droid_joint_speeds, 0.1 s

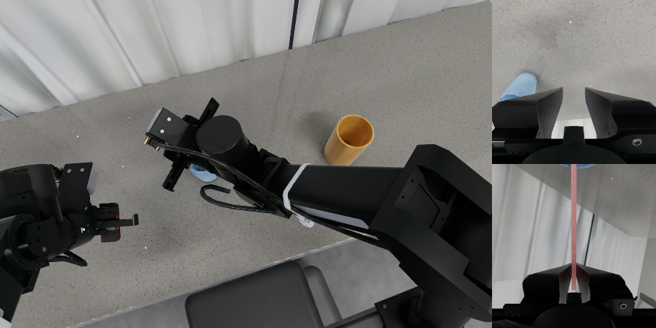R joints 35 113 59 38 -4 -13, 450 62 239, 75 58 -31, -64 74 -19, 6. L joints -5 92 60 -40 5 12, 340 208 196, 29 -12 -95, 29 96 -4, 29. Camera 156 5 763, 32 -11 -94, -35 -94 -1

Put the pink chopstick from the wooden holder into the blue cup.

[-0.01, 0.15, -0.06, 0.18, -0.01, 0.00, 1.00, 0.00, 0.00, 0.00, 0.00, 0.00, 0.00, 0.64]
